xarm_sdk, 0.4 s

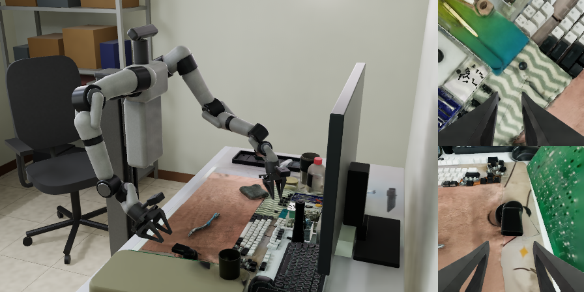R 301 -457 74, 83 -3 -56, -4 -100 0, 52. L 552 -8 50, 25 -31 -92, -76 -64 0, 28. Camera 936 -1643 863, -33 88 -34, 93 35 0
right.set_servo_cartesian([301.0, -457.3, 73.8, -180.0, -55.7, -2.4])
right.set_gripper_position(496)
left.set_servo_cartesian([551.8, -7.8, 49.5, 179.7, -23.6, -49.8])
left.set_gripper_position(264)

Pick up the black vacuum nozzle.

right.set_servo_cartesian([302.3, -457.1, 73.3, -179.8, -56.0, -2.4])
right.set_gripper_position(503)
left.set_servo_cartesian([556.0, -29.8, 46.1, 179.2, -23.7, -51.9])
left.set_gripper_position(277)
